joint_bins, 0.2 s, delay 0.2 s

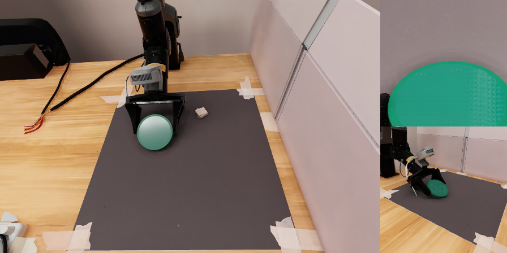R joints 1 107 -6 1 -67 1, 305 0 27, 87 1 -49, 1 -100 0, 87. Camera 580 120 370, -62 -8 -78, -3 100 -8

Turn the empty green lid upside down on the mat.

126 115 125 126 155 128 213
